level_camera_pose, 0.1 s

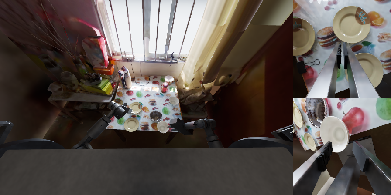R 210 856 293, -44 87 20, 79 49 -37, 40. L -192 866 485, 16 91 39, 92 1 -40, 4. Base. Camera 976, 0 81 59, 100 0 0
R553714323456587520579549463040 L452716371516591539592501460004 B500500500

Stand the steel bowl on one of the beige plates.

L452716371516591539592500460005 B510502500
